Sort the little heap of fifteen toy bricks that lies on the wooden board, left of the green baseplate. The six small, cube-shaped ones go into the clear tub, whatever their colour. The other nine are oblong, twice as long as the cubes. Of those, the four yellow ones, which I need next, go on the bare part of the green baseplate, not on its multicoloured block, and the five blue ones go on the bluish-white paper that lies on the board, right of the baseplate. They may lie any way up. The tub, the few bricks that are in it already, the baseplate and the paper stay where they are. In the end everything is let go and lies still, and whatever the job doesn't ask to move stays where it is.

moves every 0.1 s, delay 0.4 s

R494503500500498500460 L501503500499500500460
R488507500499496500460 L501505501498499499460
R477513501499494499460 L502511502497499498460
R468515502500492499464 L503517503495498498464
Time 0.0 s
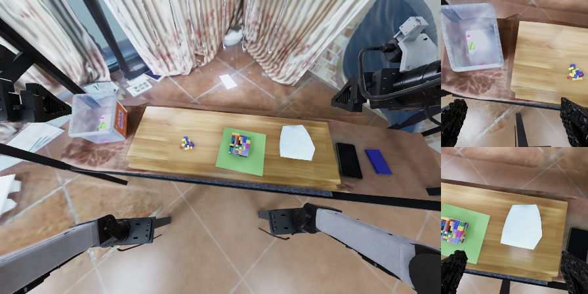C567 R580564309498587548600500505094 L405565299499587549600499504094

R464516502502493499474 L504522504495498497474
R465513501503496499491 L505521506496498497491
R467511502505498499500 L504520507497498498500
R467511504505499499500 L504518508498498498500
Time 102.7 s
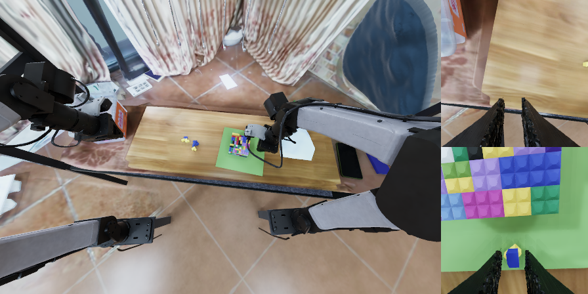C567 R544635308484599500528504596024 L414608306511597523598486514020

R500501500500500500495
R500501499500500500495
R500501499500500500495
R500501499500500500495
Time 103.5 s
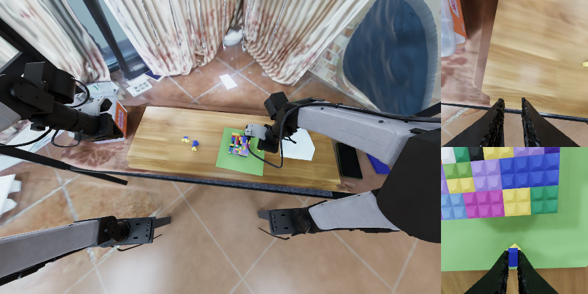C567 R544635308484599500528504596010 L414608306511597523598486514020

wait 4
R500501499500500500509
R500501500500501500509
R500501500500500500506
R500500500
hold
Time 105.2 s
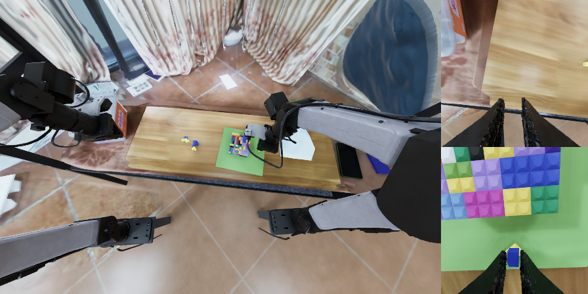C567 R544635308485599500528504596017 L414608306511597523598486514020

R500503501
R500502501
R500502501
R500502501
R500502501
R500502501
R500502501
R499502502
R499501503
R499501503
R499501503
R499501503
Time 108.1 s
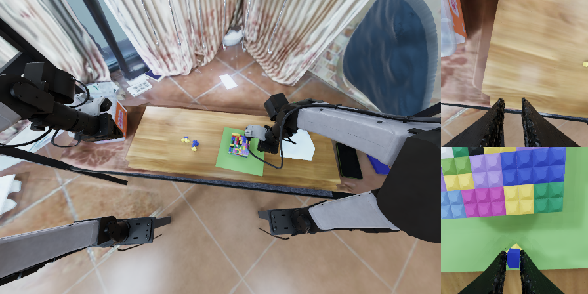C567 R544636308484599500528504596016 L414608306511597523598486514020

hold
hold
hold
R500494500
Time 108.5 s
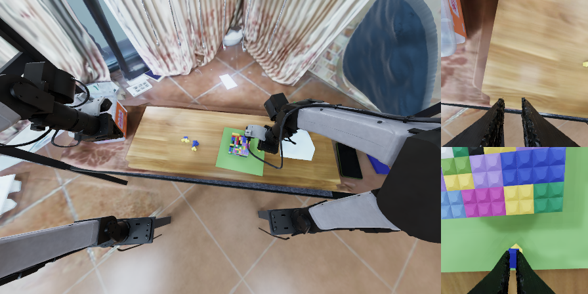C567 R544636308484599500528504596009 L414608306511597523598486514020

R500489500
R500476500
R500464500
R502448499500500500495
R505441495498500499495
R521460491496500499495
R536483486494500498508
R540501482493499498500
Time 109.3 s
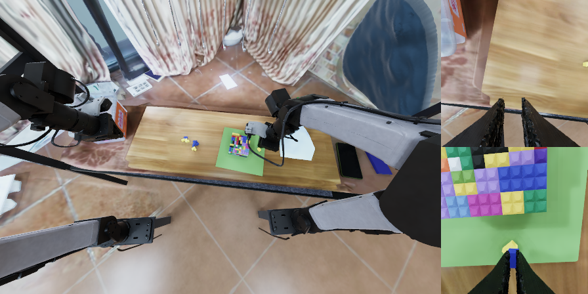C567 R544630310484599503528502596008 L414608306511597523598486514020

R539509483493497498500
R537511484494495499500
R534510487496495500500
R533514488496495500500
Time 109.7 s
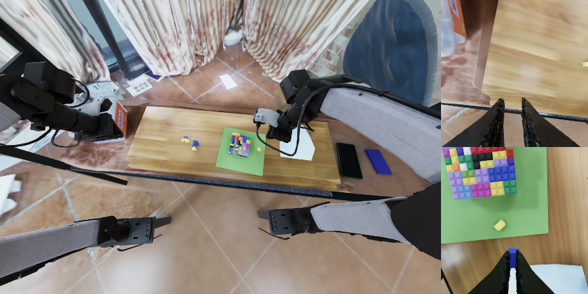C567 R550618312483598506532500595008 L414608306511597523598486514020

R531517489497494500500
R528518492498495501500
R522521496499495501500
R515522498499495501500
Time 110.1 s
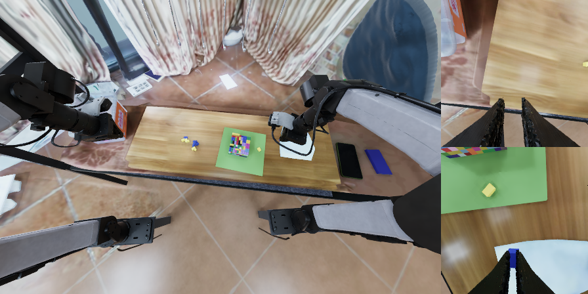C567 R564621311485599503533502594008 L414608306511597523598486514020

R509523498498495501500
R507523498497496501500
R504518498497497501500
R503516497498497501500
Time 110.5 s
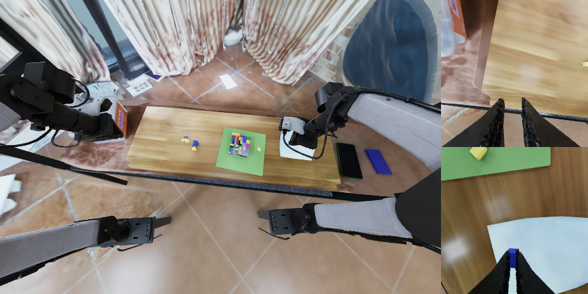C567 R574625309485599503532502595008 L414608306511597523598486514020

R501516496497498501500
R501517495497498501500
R501517496497498501500
R501517496497498501500
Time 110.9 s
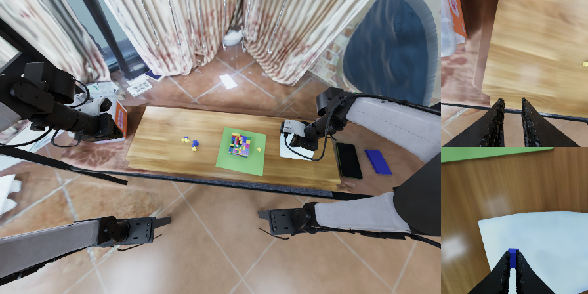C567 R577630309485599503530502595008 L414608306511597523598486514020

R501516496496499502500
R500513495496499502500
R499511494496499502500
R497509494496499502500
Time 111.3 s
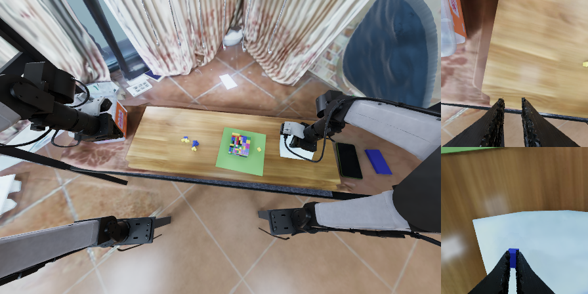C567 R577632310486599504530501596008 L414608306511597523598486514020

R496508494496499502500
R496508494496499502500
R496508493496499502500
R496508494496499502500
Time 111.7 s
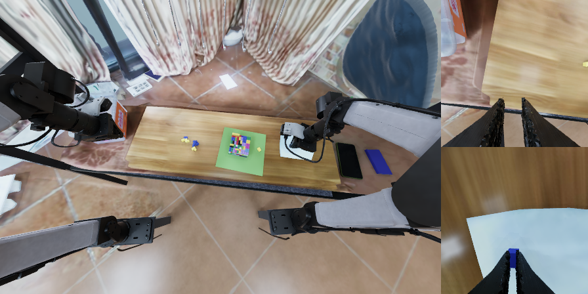C567 R578634310486599504530501595008 L414608306511597523598486514020

R496508493496499502500
R496508494496499502500
R496508493496499502500
R496508493496499502500
R496508493496499502500
R496508494496499502500
R496508494496499502500
R497507494496499502500
R497506495497499501500
R497506495497499501500
R497506495497499501500
R497505495497499501500
R497505495497499501500
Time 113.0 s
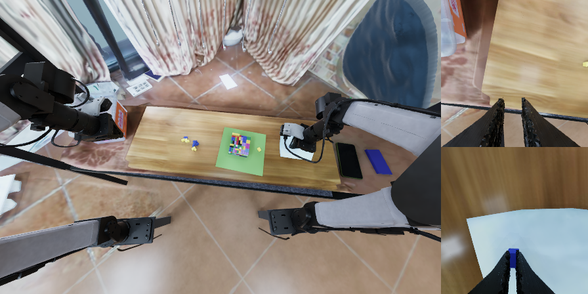C567 R578635310486599503530501595008 L414608306511597523598486514020

R497505495497499501500
R497505495497499501500
R497505495497499501500
R497505496497499501500
R498504497
R498502498
R499500498499499501514
R498500498499499501511
R498500498499500501506
R498500498
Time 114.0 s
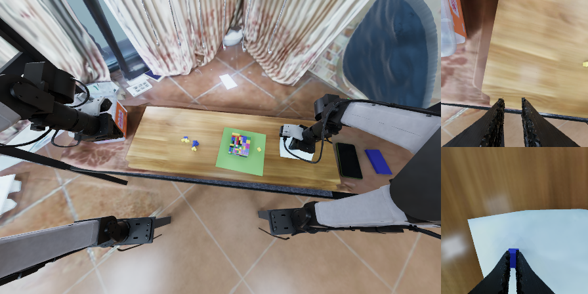C567 R578636309485599501530504595008 L414608306511597523598486514020

R498500498
R498500498
R498494498
R498487498
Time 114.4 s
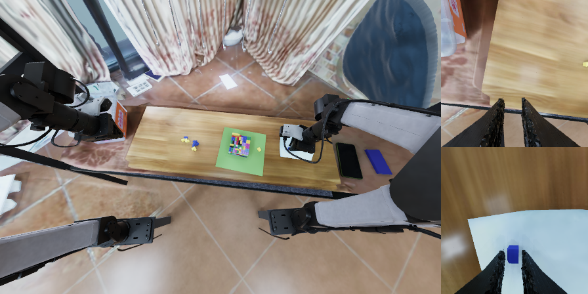C567 R578636309485599501529504596020 L414608306511597523598486514020

R495476498
R492465499
R480458501
R468455500
R458461496501508501500
R456468495501517502500
R468476495500519502500
R468479497501523502500
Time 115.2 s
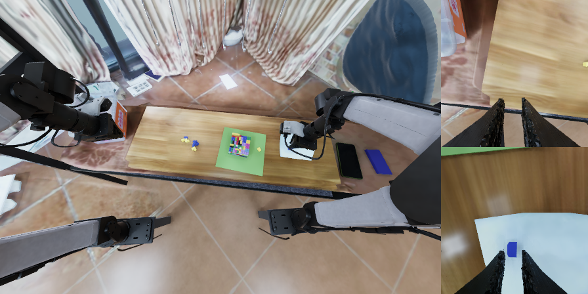C567 R575630310485599500527504596020 L414608306511597523598486514020

R465480499502526502500
R471480500503522502500
R468480503504524502513
R466481506505527501513
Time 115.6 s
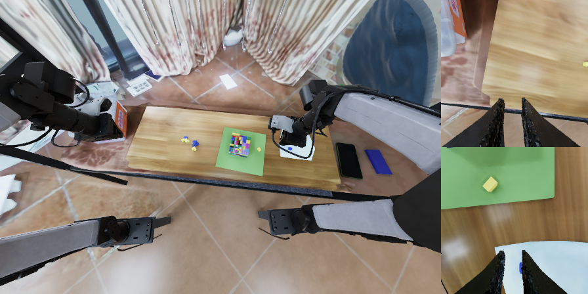C567 R563624310485599502533503594020 L414608306511597523598486514020

R473483508506523501507
R467482511508524501500
R465480515509527502500
R472480516510524502500
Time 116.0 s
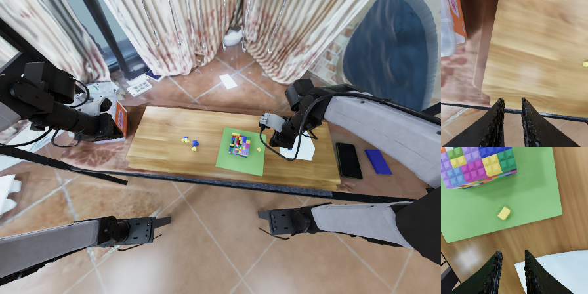C567 R552622308485599503549505587028 L414608306511597523598486514020

R465481517510524502500
R463483518510527502500
R470484519510523502500
R464488518509524502500
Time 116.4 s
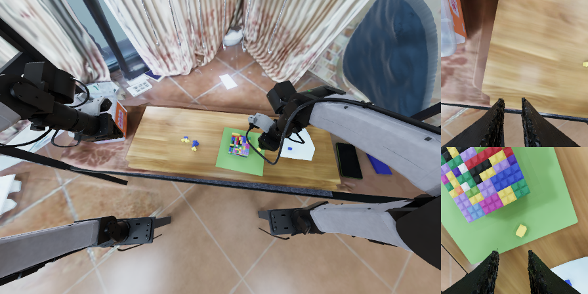C567 R543622306487599504562505578032 L414608306511597523598486514020

R463490518508527502500
R469490519508524502500
R464489517509524503500
R462489517509527503500
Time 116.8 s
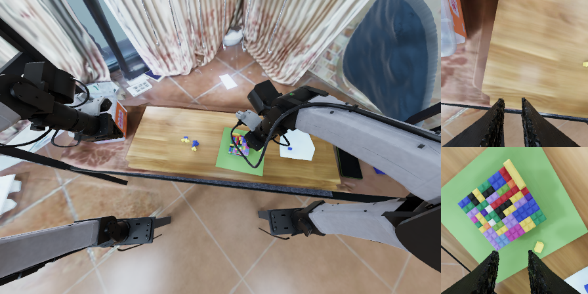C567 R531619306488599511575502566032 L414608306511597523598486514020

R468489518508523503500
R463490516508524503500
R462490516508526503500
R468489515508523502500
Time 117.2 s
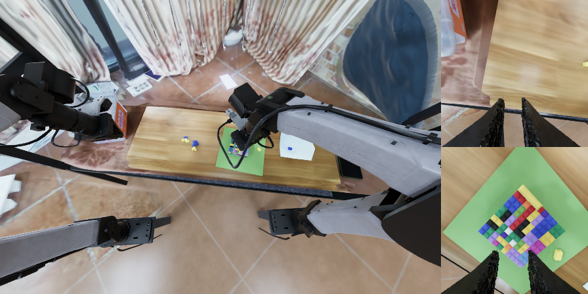C567 R521620307491598515586500552032 L414608306511597523598486514020

R467492511507524501500
R467493510507526501500
R472493511506523501500
R471496507506523500500
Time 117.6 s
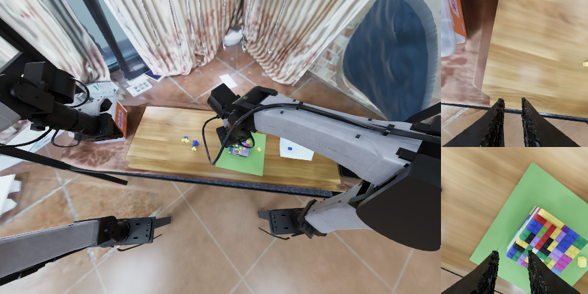C567 R509620309493598520594499535032 L414608306511597523598486514020

R471498506505526499500
R476497507505522499500
R474502505505523499500
R478503504505524498500
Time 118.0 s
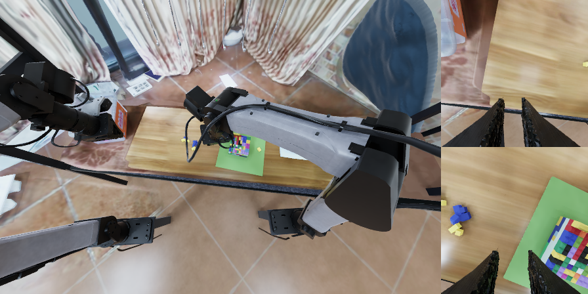C567 R497620311495597525598500519032 L414608306511597523598486514020

R479502507506522499500
R482504504505521498500
R488503502505520498500
R490502505505519498500
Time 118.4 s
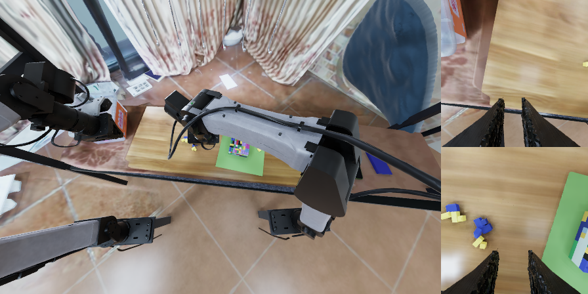C567 R486622311499596527600501501032 L414608306511597523598486514020

R493502503505517497500
R498500503504513497500
R499499503504509497500
R501499502503506497500
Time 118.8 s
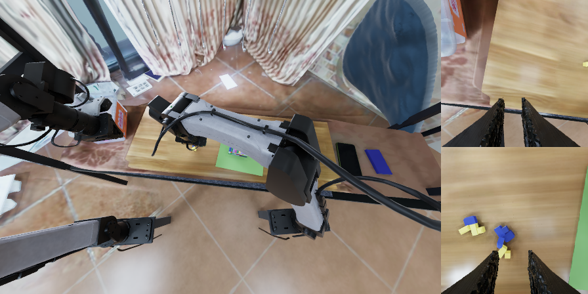C567 R478625312502596529599502486032 L414608306511597523598486514020

R498499503504505497500
R496501503503504497500
R496502502503503497500
R497501502503503497500
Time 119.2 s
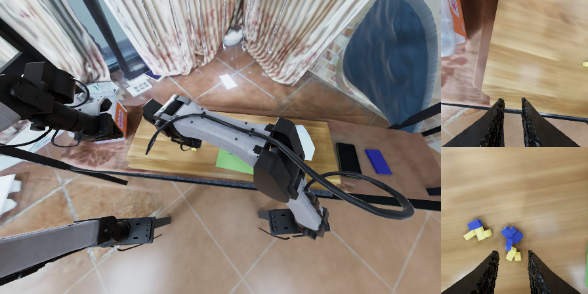C567 R475627312505596529597502475032 L414608306511597523598486514020

R501499502503503497500
R501496502504503497500
R503496502504503497500
R503496502504503497500
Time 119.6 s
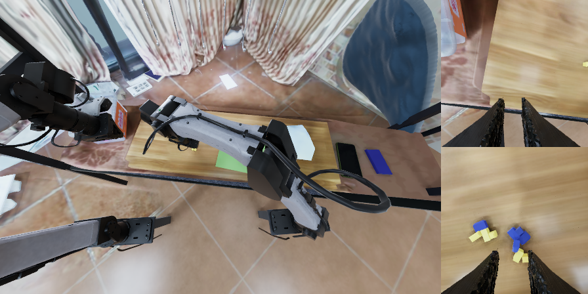C567 R473628313505596529597502474032 L414608306511597523598486514020

R503496502503503497500
R503496503503503497500
R503496503503503497500
R503497503503503497500
R504498502503503497500
R504498502503503497500
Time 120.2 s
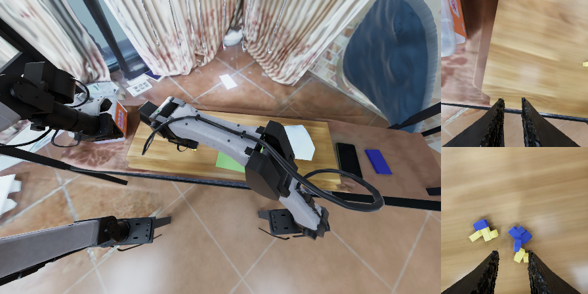C567 R472628312506596529597502474032 L414608306511597523598486514020

R504497502503503497500
R504497502503503497500
R504497502503503497500
R503497502503503497500
R503497502503503497500
R503498502503502498500
R503498502503502498500
R503499502503502498500
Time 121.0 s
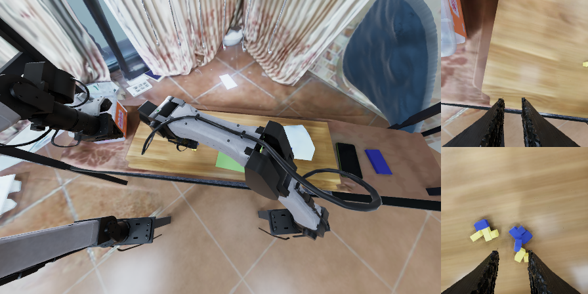C567 R472628312506595529597502474032 L414608306511597523598486514020

R503499502503502498500
R503499501502502498500
R503499501502502498500
R503499501502501498500
R503499501502501498500
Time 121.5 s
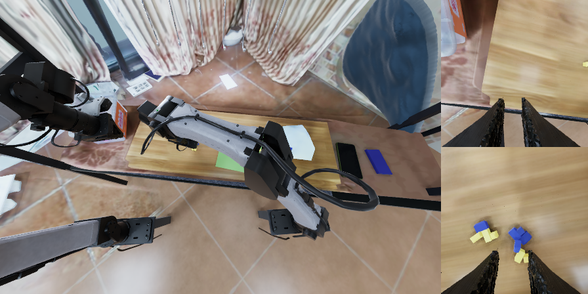C567 R472628313507595530596502473032 L414608306511597523598486514020

R503499501502501498500
R503499501502501498500
R503503501502503498495
R503506501502505499495
R503509501502505500495
R503511501501505499500
R502511502501505500500
R498509503502506502500
R499511503502507502500
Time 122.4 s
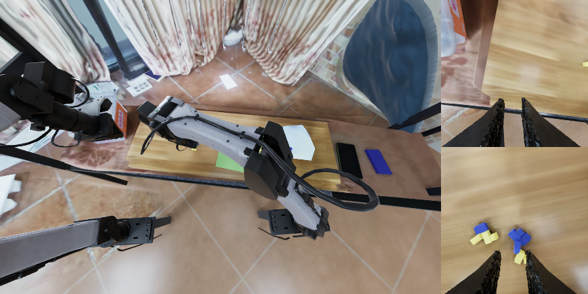C567 R473628313508595531596501471027 L414608306511597523598486514020

R499510503502505502500
R498509504502504502500
R497506504502502502500
R496504505502502502500
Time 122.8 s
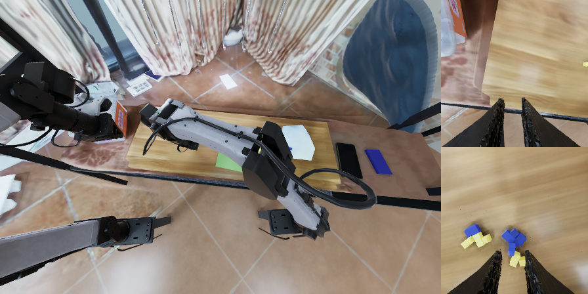C567 R474630312510595530595500468026 L414608306511597523598486514020

R497504504502502501500
R498504504
R497504504
R497503504
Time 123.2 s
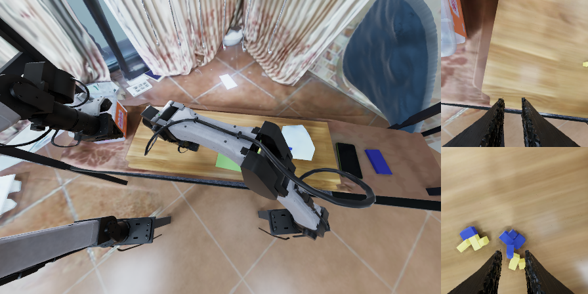C567 R474632312510595530593501464026 L414608306511597523598486514020

R497503504
R497502504
R497502504
R497502504
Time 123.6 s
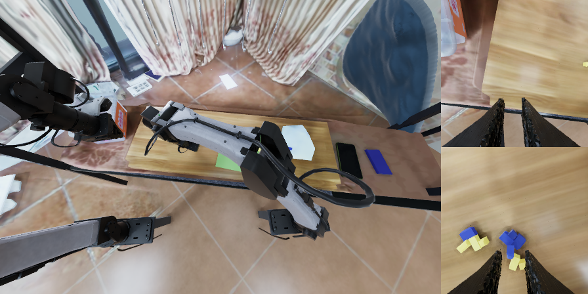C567 R474632312511595530593501464026 L414608306511597523598486514020

R497502504
R497501504
R497501503
R497501503
R497501503
R497501503
R497501503
R497500503
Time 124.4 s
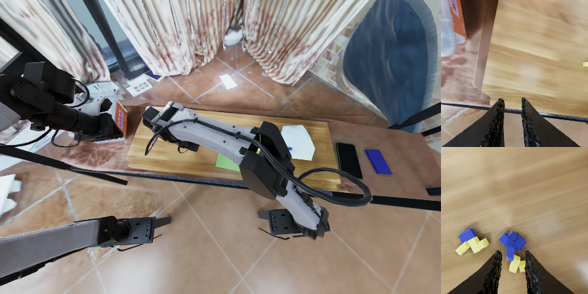C567 R474633313511595530593501463026 L414608306511597523598486514020

R497500503
R497500503
R497499503
R497499503
R497500503
R497503503
R497505503
R497506503
R498509502
R499511501
R500511501
R500509501
R500506501
R500504500
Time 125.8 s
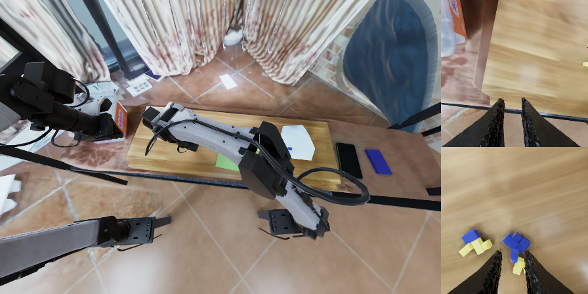C567 R473633313510595531593502463026 L414608306511597523598486514020

R501504500
R501504500
R501504500
R501504500
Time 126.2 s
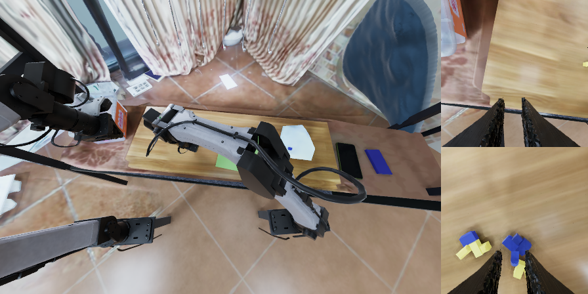C567 R473635313510595531593502463026 L414608306511597523598486514020

R500504500
R500503500
R500502501
R500503501
R500503501
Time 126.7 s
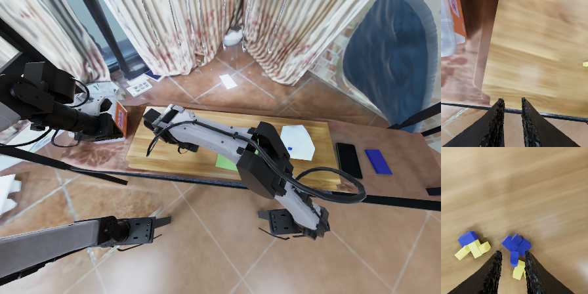C567 R473635313510595531593502463026 L414608306511597523598486514020

R500502501
R500503501
R500503501
R500502501
R500502501
R500503501
R500503501
R500503501
R500503501
R500503501
R500503500
R501502500
hold
R501502500500500500495
R501502500500500500495
R501501500500500500495
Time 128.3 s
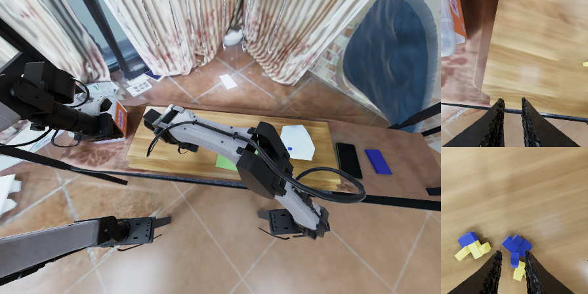C567 R473635313510595531593502463026 L414608306511597523598486514020

R500500500500500500495
R500500500500500500495
R500500500500500500495
R500500500500500500495
R500500500500500500495
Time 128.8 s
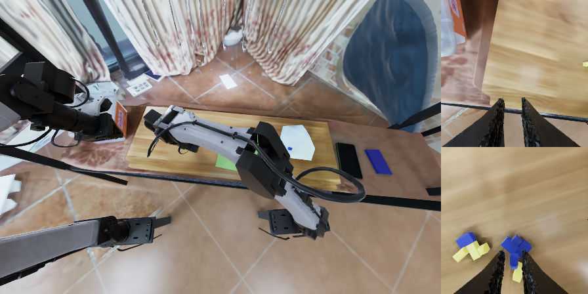C567 R473636313510595531593502463020 L414608306511597523598486514020

R500500500500500500495
R500500500500500500495
hold
hold
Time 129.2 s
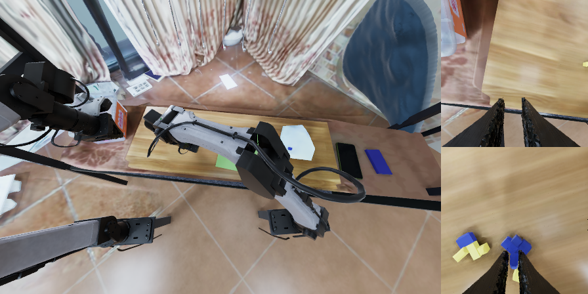C567 R473636313510595531593502463013 L414608306511597523598486514020

hold
hold
R500500500500500500508
hold
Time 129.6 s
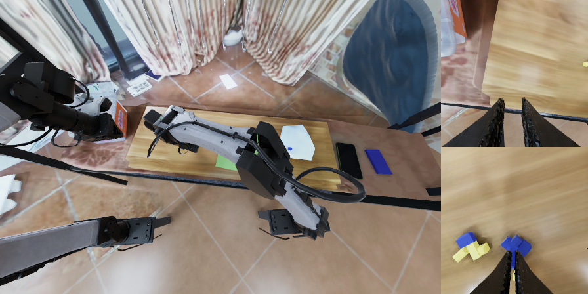C567 R473636313510595531593502463006 L414608306511597523598486514020

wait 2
R500493500 L504501500500505501512
R500487500 L508503501499510502512
R501473500 L515505502499517503506
R502460500 L519507504498523504500
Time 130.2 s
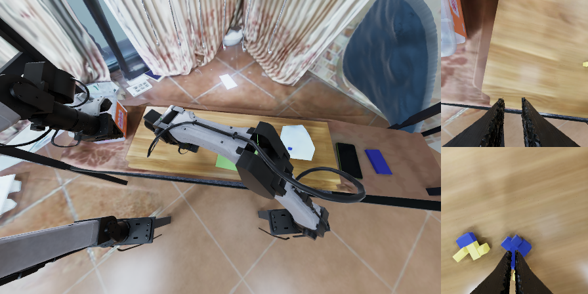C567 R473636313510595531593502463006 L414608306511597523598486514020

R517459499 L521510505498524504500
R534465498499499497500 L521511506497524505500
R543470495498498496500 L518511506498520504500
R546463500 L518509507498520504500
